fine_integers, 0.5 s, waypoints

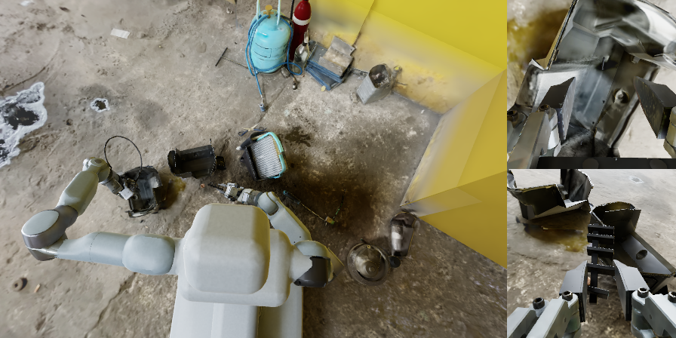R 335 144 235, 31 85 -43, 94 -21 26, 24. L 277 570 213, -9 -14 -99, -75 66 -3, 50. Camera 12 -43 1502, 32 1 -95, 6 -100 1
33543,14444,23516,-16839,-15910,-13098,2409,27698,57011,21333,12341,-27351,1399,4987

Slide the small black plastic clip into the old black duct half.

33531,14455,23496,-16834,-15897,-13111,0,29608,48091,30521,14536,-26608,3084,4994
